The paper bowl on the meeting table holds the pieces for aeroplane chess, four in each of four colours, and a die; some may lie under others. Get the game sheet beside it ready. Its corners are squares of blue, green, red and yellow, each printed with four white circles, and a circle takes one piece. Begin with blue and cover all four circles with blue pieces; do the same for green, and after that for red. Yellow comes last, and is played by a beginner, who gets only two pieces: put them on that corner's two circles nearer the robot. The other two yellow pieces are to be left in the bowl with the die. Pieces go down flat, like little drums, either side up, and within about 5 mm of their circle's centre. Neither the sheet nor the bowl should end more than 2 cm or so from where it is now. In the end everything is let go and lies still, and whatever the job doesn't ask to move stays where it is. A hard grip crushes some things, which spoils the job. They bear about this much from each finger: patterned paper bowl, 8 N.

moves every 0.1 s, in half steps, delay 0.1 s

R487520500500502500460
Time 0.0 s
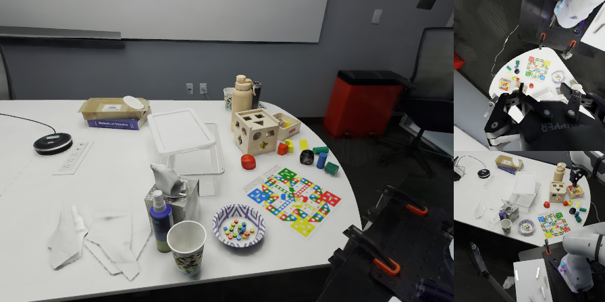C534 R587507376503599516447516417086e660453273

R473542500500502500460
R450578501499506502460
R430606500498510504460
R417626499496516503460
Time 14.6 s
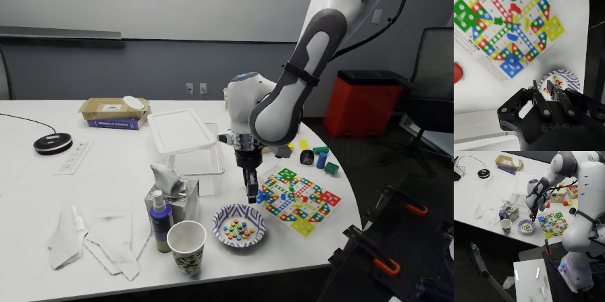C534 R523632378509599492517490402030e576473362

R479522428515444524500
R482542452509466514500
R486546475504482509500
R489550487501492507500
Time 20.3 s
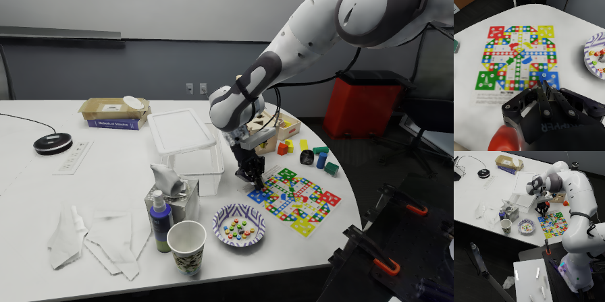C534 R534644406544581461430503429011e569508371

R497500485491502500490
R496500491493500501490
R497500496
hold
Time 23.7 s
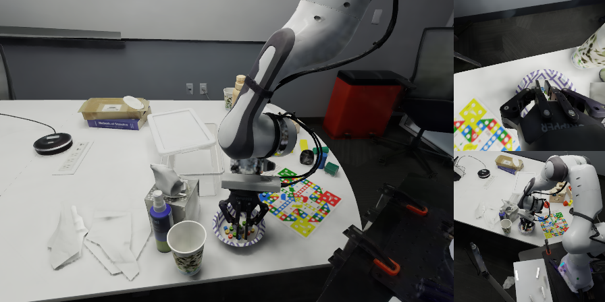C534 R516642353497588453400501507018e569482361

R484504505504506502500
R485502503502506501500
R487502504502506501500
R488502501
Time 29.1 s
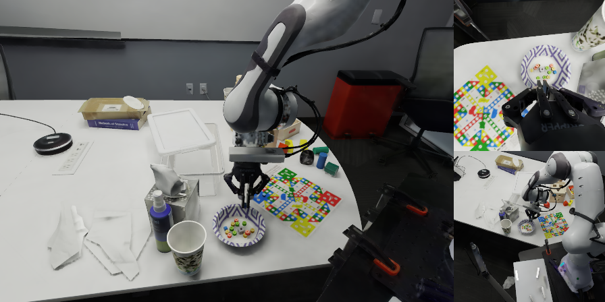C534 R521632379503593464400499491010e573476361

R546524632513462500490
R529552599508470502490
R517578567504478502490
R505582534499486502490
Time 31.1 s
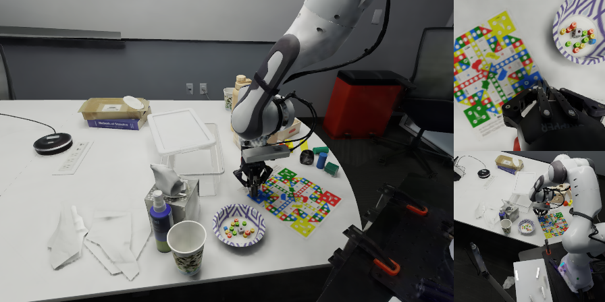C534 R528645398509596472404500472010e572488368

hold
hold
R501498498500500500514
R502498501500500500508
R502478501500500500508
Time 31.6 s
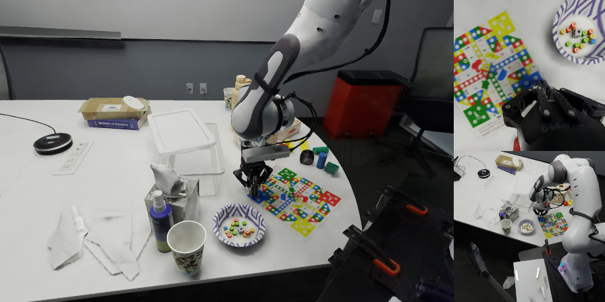C534 R528645398509596472404500472019e572487367

R502458501
R500440496499494502500
R499424488498488504500
R498422470498466508500
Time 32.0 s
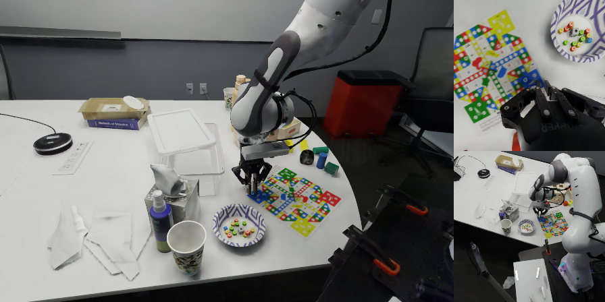C534 R526641400507596473405499470018e573485367

R498426456498446512500
R497440442499422520500
R493452435501406523500
R490466436504398527500
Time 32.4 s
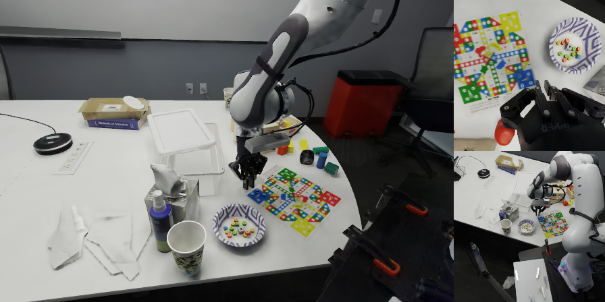C534 R522634395507597476421490439018e574479365

R489476435507394526500
R488484437509390525500
R487486439512390524500
R487488439511388522500
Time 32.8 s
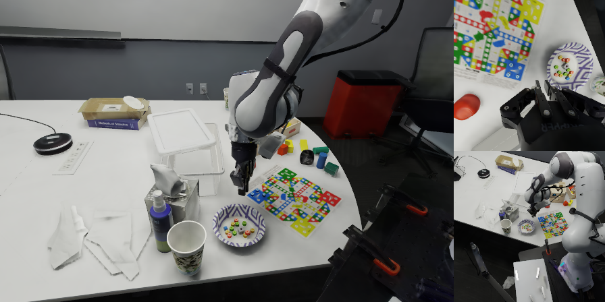C534 R517633387505598483468486406018e575477364

R486488441512388520500
R485488442514388516500
R484488444515388515500
R482488443515388510500
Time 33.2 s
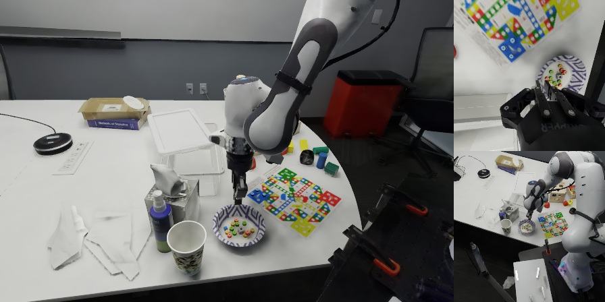C534 R512634379502600491527491404018e574476362

R482490443514388507500
R482496448512404504500
R483502450510418503500
R486518461508444502500
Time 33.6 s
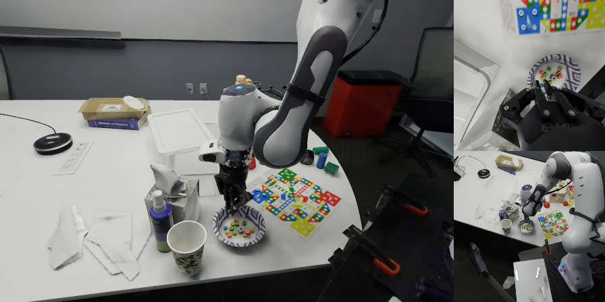C534 R508634370501600497572498430018e571477360

R491536470506464501500
R498548483504482502500
R500552496502490501500
R499540506
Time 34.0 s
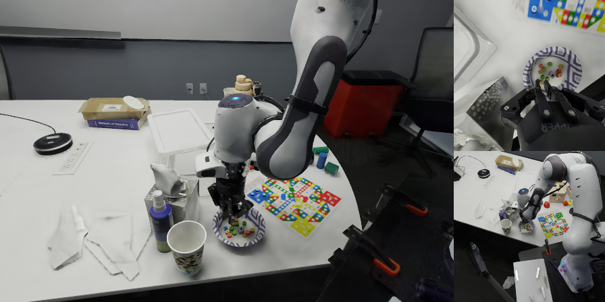C534 R507639365500600498581499441018e568479358

R496526512
R494514511
R493506510
R495504506
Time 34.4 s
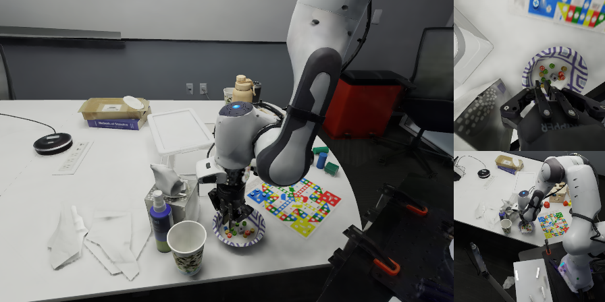C534 R507642366500600499581499442018e566482358

hold
hold
hold
hold
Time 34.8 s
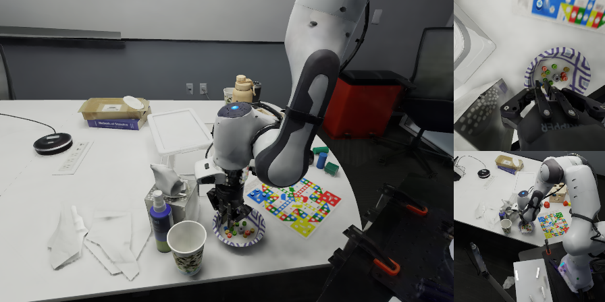C534 R506642366500600500582500443018e565482358

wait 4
R500502500
R501506503
R502510501
R503514499
R503512499
R500508500
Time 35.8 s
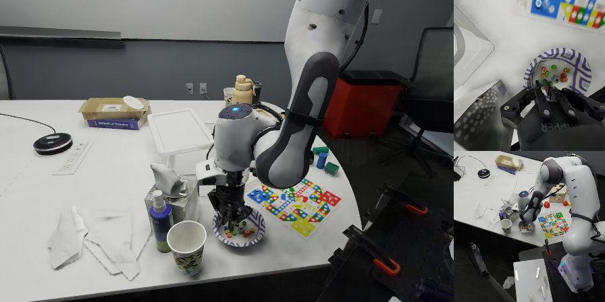C534 R507644366500600499582500442018e565483358

hold
hold
hold
hold
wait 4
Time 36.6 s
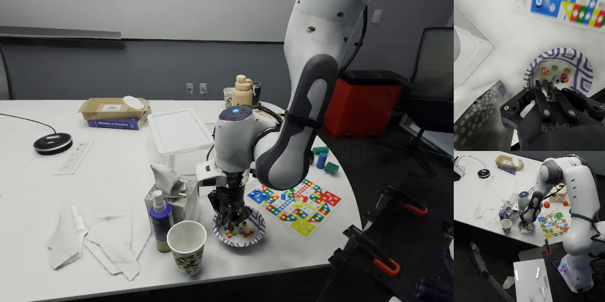C534 R507644366500600499582500443018e565483358

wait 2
R505498494
R506496488
R507496486
R509494482
R515494481
R517492480500502500500
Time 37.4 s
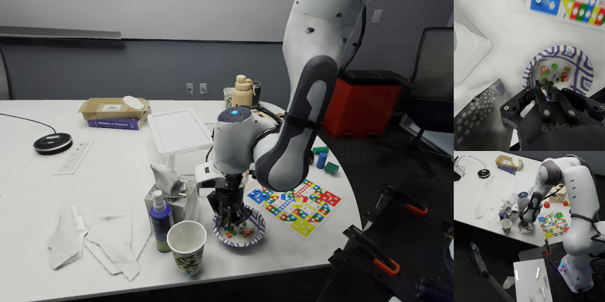C534 R506644365500600500582500442018e564484357

R517494484
R516496486
R515496488
R515496488
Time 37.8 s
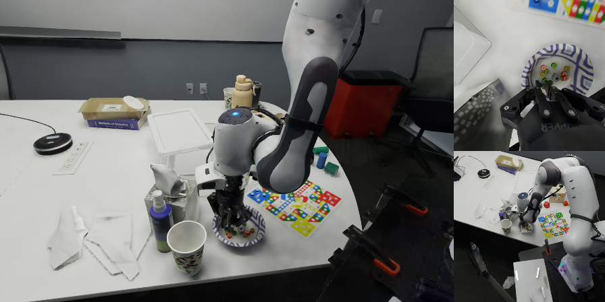C534 R506645365500600500581500442018e563483356

R515496488
R515496488
R515496488
R515496488
R515496488
R515496488
R515484488
R515472490
R511448483498510499500
R509426475498520499500
R512424456499536497500
R517430441499548497500
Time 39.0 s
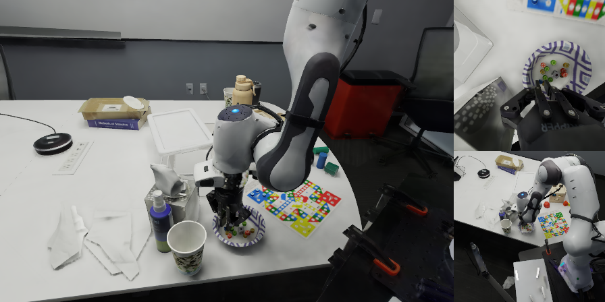C534 R504640363498600500577502436018e564481354

R524448449498538495500
R527462462498524495500
R527472483500512496500
R527478496500508496500
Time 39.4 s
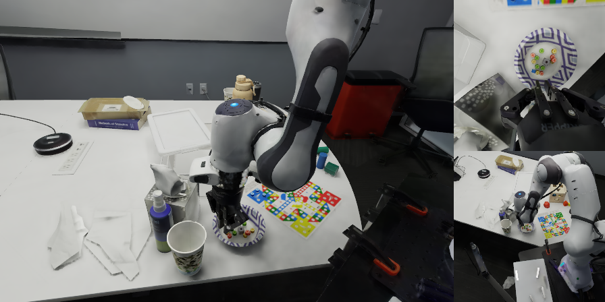C534 R504636357499600500567501426018e564476351

R525480500500506496500
R522480498
R518480496
R513484496
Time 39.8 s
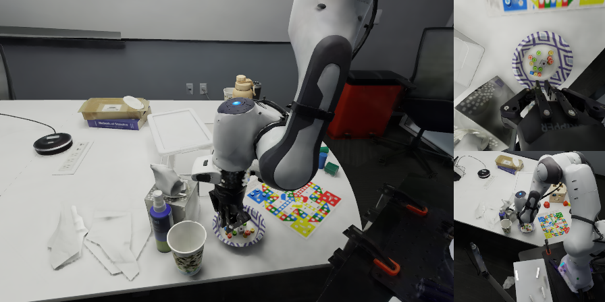C534 R506635357500600500565500424018e564474350

R510490498
R505496498
hold
R498504499
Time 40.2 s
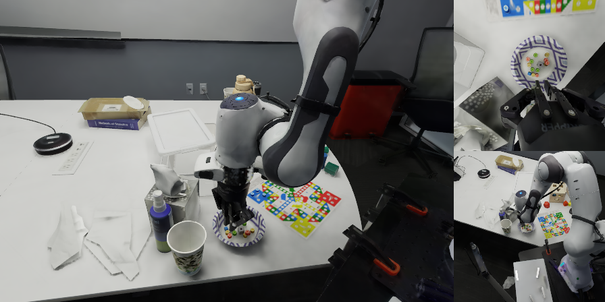C534 R508633357501600500565500424018e565472349

R496506498
R496506500
R494506499
R494506499
R494506499
R496506500
R495506502
R495506502
R495506502
R496504503
R497504501
hold
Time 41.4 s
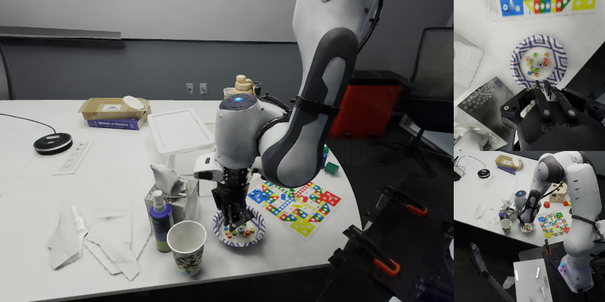C534 R508634357501600500565499424018e565473349

hold
hold
hold
hold
R501504516500496500481
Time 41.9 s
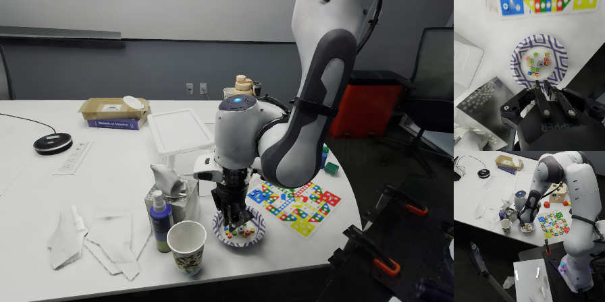C534 R507634357501600500565499424018e565473350

R499510531500494500481
R499522558499494502485
R498532578499492502495
R499540579499494502500
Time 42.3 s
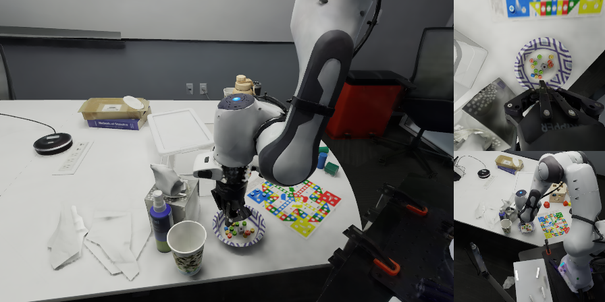C534 R507635362501600500568500426000e565475352

R498544569
R497544541
R495542518
R495530506
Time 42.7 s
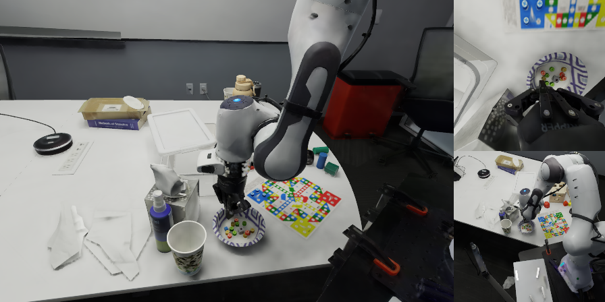C534 R507641371501600500568499427000e566480357

R495518502
R495508504
R496502503
R496500503
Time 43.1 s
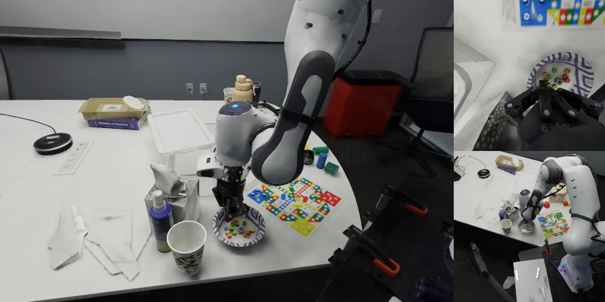C534 R507643371501600499568499427000e565483358

hold
hold
hold
hold
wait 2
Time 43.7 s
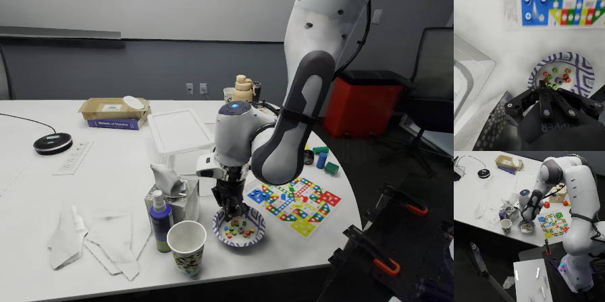C534 R507643371501600500569499428000e565483358

hold
R499506502
R499510502
R502514501
R502516501
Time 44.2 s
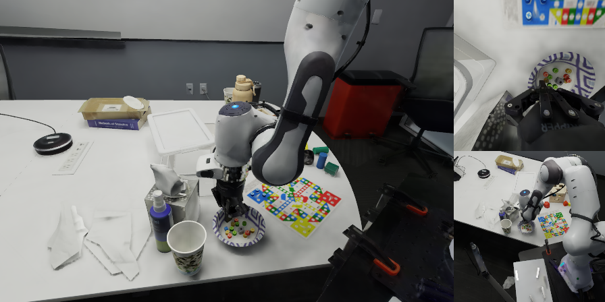C534 R507644371500600500569499428000e565483358

R502512501
R502506501
R499502502
hold
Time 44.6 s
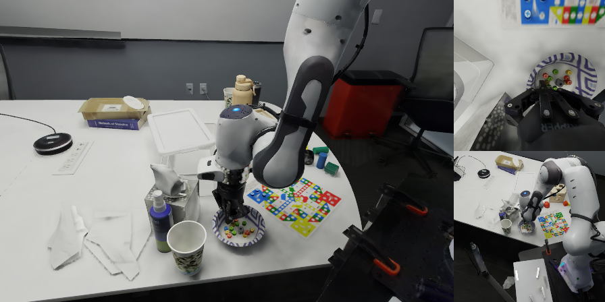C534 R507645371500600499569499428000e564484358

hold
hold
hold
hold
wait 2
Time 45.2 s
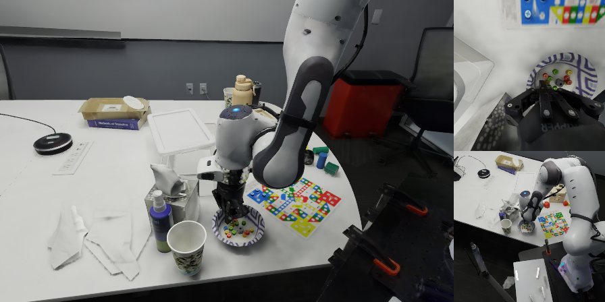C534 R507645371500600500569500427000e564485358

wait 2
R503500495
R506500489
R506500489
R508498484
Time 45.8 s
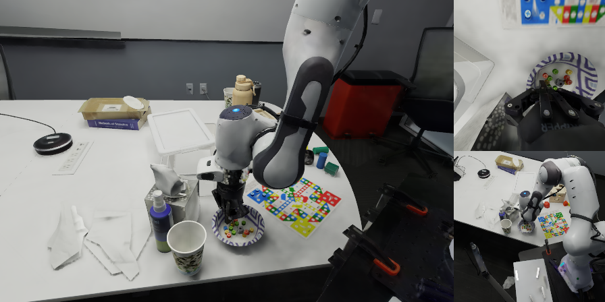C534 R507645371500600500569500427000e564485358

R513498480
R514500482
R515502485
R513500489
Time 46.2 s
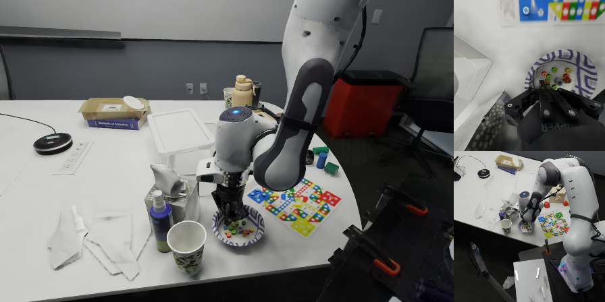C534 R507646369500600501569500427000e563485357

R511498492
R511498492
R511498492
R511498492
R507496495
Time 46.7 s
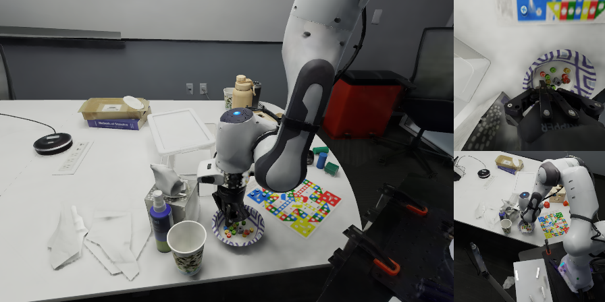C534 R508646368500600500569500427000e563485357

R505496498
R502494501
R502494501
R501494503
R501494503
R502494501
R502496501
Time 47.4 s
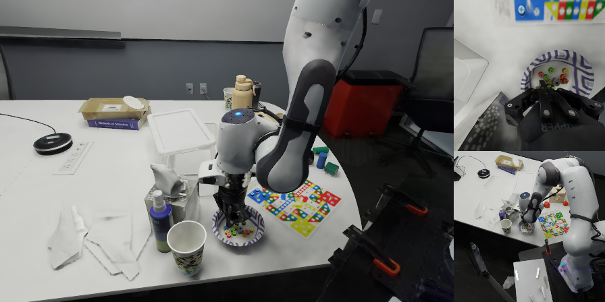C534 R508646368500600500569500427000e563484357

hold
hold
hold
hold
R500500500500500500519
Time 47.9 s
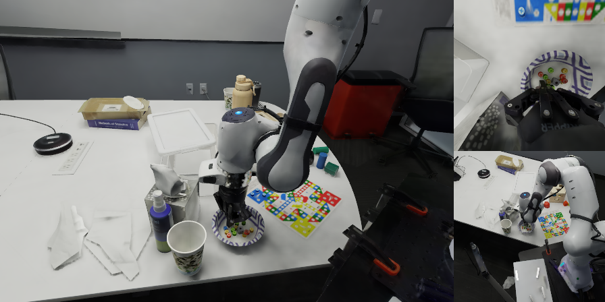C534 R508646368500600500569500427000e563484356

R500500500500500500519
R500500500500500500515
R500500500500500500506
hold
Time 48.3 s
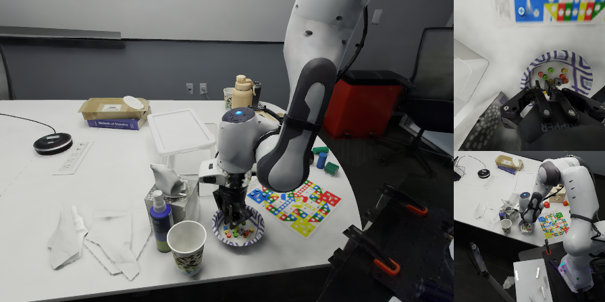C534 R508646368500600500569500427018e563484356

hold
R496500495
R494502490
R492502489
R490502485
R485504481
R487502482
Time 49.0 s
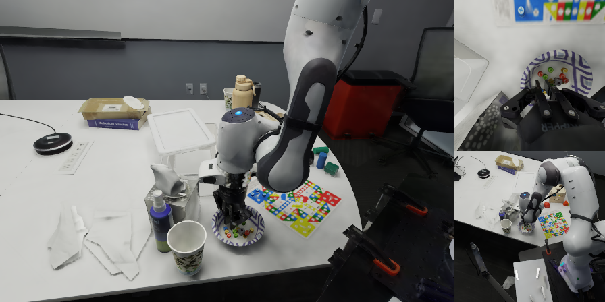C534 R508646367500600500569500427018e563484356

R489502487
R491502491
R492502494
R492502494
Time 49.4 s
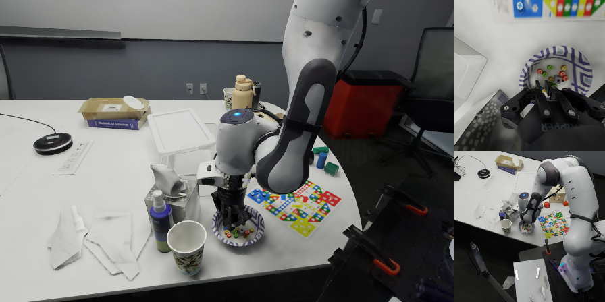C534 R507646366500600500569500427018e563484355

R492502494
R494502495
R493502496
R496502500
R496502503
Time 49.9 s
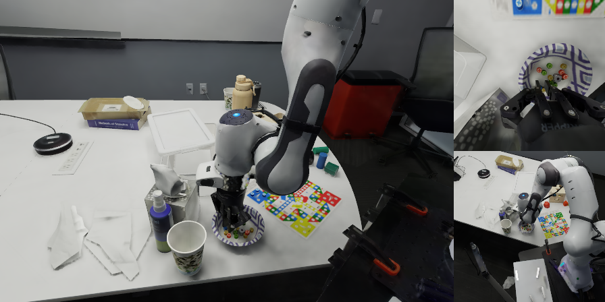C534 R507646365500600500569500428018e562484355

R498502504
R498502504
R498502504
R498502504
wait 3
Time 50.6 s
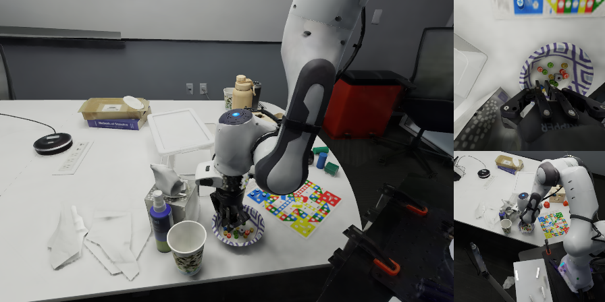C534 R507646366500600500569500427018e562484355

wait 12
R499500497
R498500495
R498500495
R498500495
R498500495
R498500495
R498500495
R499500497
hold
hold
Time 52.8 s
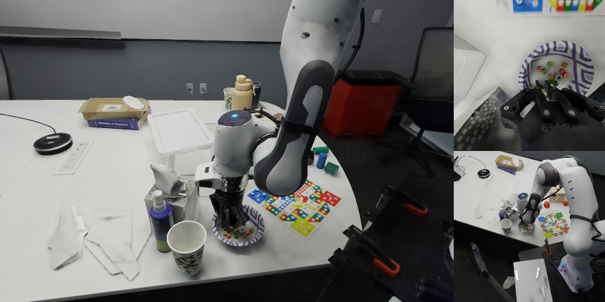C534 R506646365500600500569500428018e562484355

hold
R502498501500500500481
R502498501500500500481
R502498501500500500485
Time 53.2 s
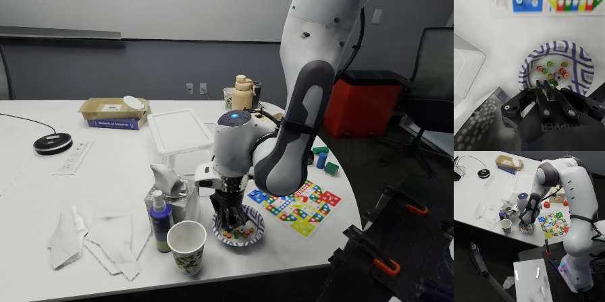C534 R506646365500600500569500428012e562484355

R502498501500500500488
R502498501500500500487
R502498501500500500487
R500476500
R500452500
R507422522500508500490
R517396541498516499490
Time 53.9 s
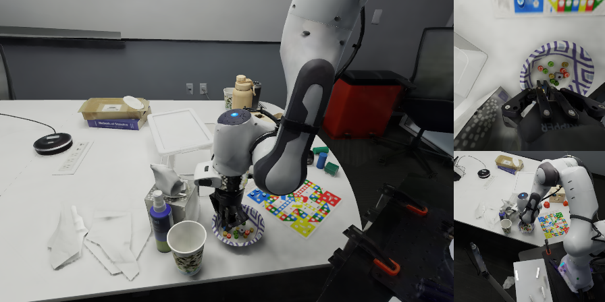C534 R505644366500600501568501427012e563482355

R533410576498534499490
R548432602498548499490
R556462617498560499490
R555484619496566498490
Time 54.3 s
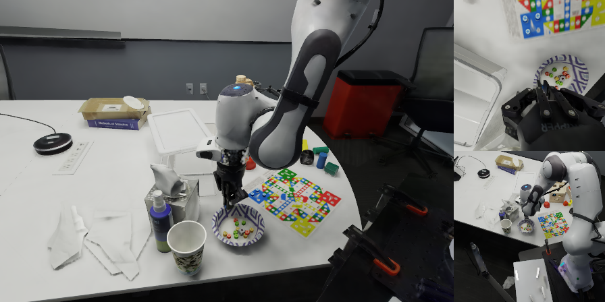C534 R509633381500600501551501414012e570476358

R547512613498568499490
R535532611498568499490
R518556577500552500490
R504578547498538499490
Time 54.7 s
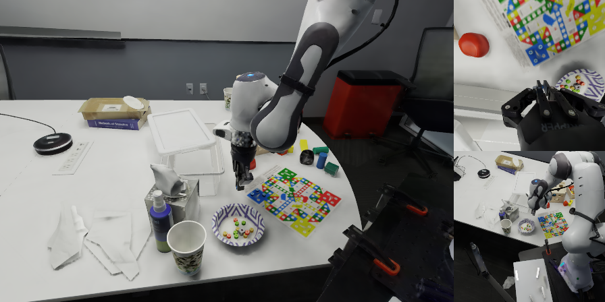C534 R517635398500600501520501402012e574478363

R494576520497522501490
R486568509499512502490
R485544508501506503490
R484526510
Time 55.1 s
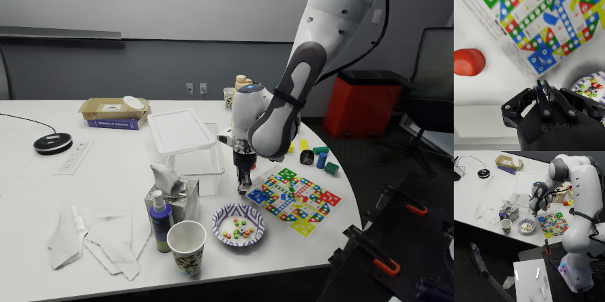C534 R518644399502600499513498401012e572485366

R486512509
R486506509
R489504508
R490504506
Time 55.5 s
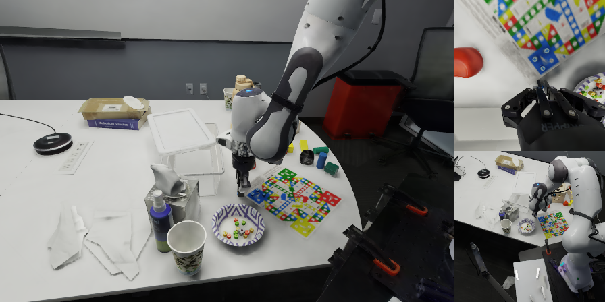C534 R517645400501600499512499401012e572487367

R494504503
R496504503
R497504501
hold
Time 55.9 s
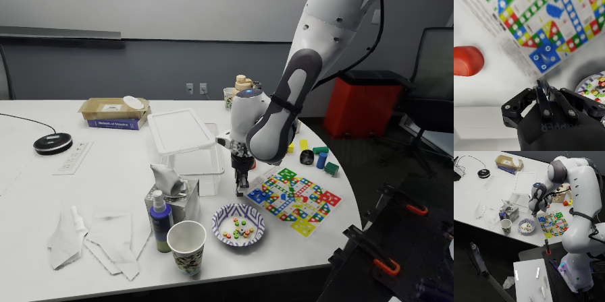C534 R516646401500600500511500401012e571487367

hold
hold
hold
hold
R502498501500500500514
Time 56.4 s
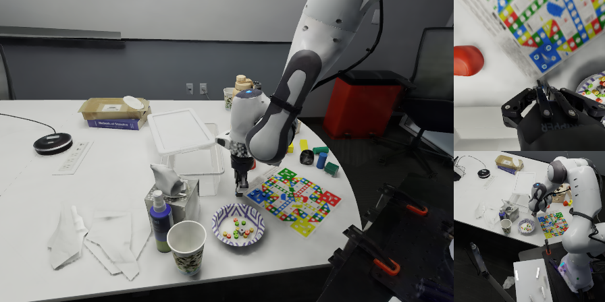C534 R516646401500600500511500401012e571488367

R502498501500500500506
R502498501500500500506
hold
hold
